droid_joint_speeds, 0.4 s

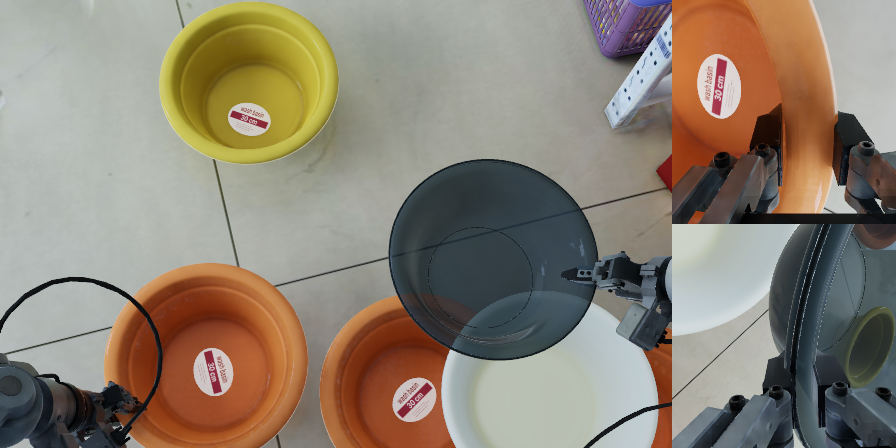R joints -97 -36 11 109 -34 20 23, 362 -302 353, 27 55 -79, 20 77 61, 10. L joints 77 -22 0 -101 54 -32 33, 244 300 114, 6 -34 -94, -47 82 -33, 23. Camera 92 10 1440, 31 -1 -95, -4 -100 0

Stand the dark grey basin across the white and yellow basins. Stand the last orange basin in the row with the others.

[0.04, 0.01, -0.09, -0.04, -0.06, 0.02, 0.07, 1.00, -0.09, 0.06, 0.14, 0.00, -0.03, 0.05, -0.04, 1.00]
